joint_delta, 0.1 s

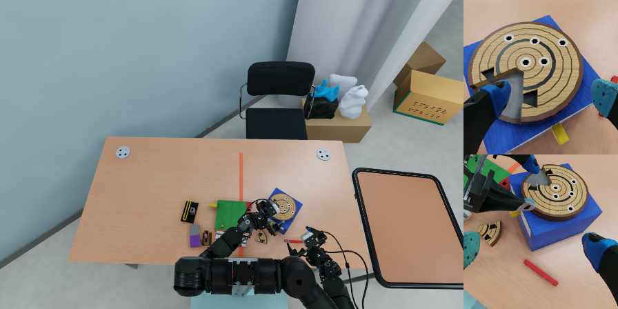R joints -63 41 27 112 25 27 10, 183 -240 201, 77 41 -48, 51 -85 10, 92. L joints -18 6 45 68 -5 -18 24, 291 -173 142, 40 -77 -50, -89 -45 -1, 74. Camera -84 30 1320, 51 1 -86, 1 -100 0

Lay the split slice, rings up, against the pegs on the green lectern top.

L468492552460458529473499
